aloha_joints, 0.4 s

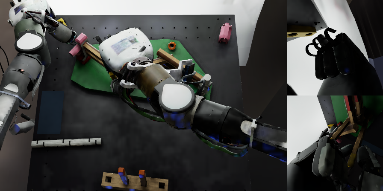R joints -13 -86 66 -85 -29 31, 497 50 113, -10 70 -71, -94 -29 -15, 9, tips 41 87 63, 42 52 68, 23 74 2, 36 73 -13, 47 71 -29. L joints 26 -98 131 70 26 -53, 689 193 30, 43 -58 -69, 77 64 -5, 67, tips 33 -119 79, 30 -26 83, 25 -73 17, 41 -70 5, 56 -67 -8. Camera 153 -24 854, 38 1 -93, -4 -100 -3
[0.456, -1.710, 2.282, 1.223, 0.462, -0.922, 0.71, 0.033, -0.119, 0.079, 0.030, -0.026, 0.083, 0.025, -0.073, 0.017, 0.041, -0.070, 0.005, 0.056, -0.067, -0.008, -0.232, -1.508, 1.152, -1.484, -0.504, 0.544, 0.10, 0.041, 0.087, 0.063, 0.042, 0.052, 0.068, 0.023, 0.074, 0.002, 0.036, 0.073, -0.013, 0.047, 0.071, -0.029]

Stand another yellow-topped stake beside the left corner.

[0.466, -1.734, 2.320, 1.227, 0.451, -0.928, 0.77, 0.033, -0.119, 0.079, 0.030, -0.026, 0.083, 0.025, -0.073, 0.017, 0.041, -0.070, 0.005, 0.056, -0.067, -0.008, -0.232, -1.515, 1.158, -1.470, -0.506, 0.526, 0.01, 0.041, 0.087, 0.063, 0.042, 0.052, 0.068, 0.023, 0.074, 0.002, 0.036, 0.073, -0.013, 0.047, 0.071, -0.029]
